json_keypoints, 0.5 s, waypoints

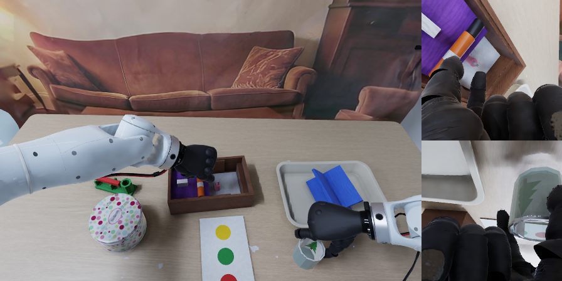R 328 -272 61, -32 27 -91, -65 -76 0, 53, tips -5 -113 196, 0 -178 198, -6 -136 119, 4 -134 105, 26 -135 103. L 502 16 107, 12 10 -99, 10 -99 -9, 26, tips 15 134 192, 19 172 188, -1 143 106, 14 142 90, 39 133 86. Camera 89 -14 686, 69 0 -73, -1 -100 -1
{"right": {"points": [365.8, -303.7, 170.7, 351.5, -244.2, 61.2, 304.4, -299.5, 61.5], "thumb": [-5.4, -113.0, 196.1], "index": [-0.2, -178.2, 197.8], "middle": [-5.7, -135.8, 118.8], "ring": [4.1, -134.5, 105.0], "little": [25.6, -135.4, 102.9]}, "left": {"points": [488.0, 4.6, 225.8, 504.4, -6.8, 105.3, 499.9, 39.2, 109.2], "thumb": [15.4, 134.2, 191.6], "index": [18.7, 171.9, 188.3], "middle": [-1.5, 142.7, 106.0], "ring": [14.2, 142.4, 90.1], "little": [39.4, 133.1, 85.9]}}

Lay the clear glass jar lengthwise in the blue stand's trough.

{"right": {"points": [364.4, -302.9, 202.8, 336.2, -260.4, 93.3, 317.5, -282.6, 93.3], "thumb": [-5.5, -113.1, 196.1], "index": [-0.2, -178.3, 197.8]}, "left": {"points": [487.9, 4.6, 225.8, 504.5, -7.7, 105.2, 499.9, 40.2, 109.3], "thumb": [15.5, 134.2, 191.5], "index": [18.7, 171.8, 188.2], "little": [39.4, 133.2, 85.8]}}
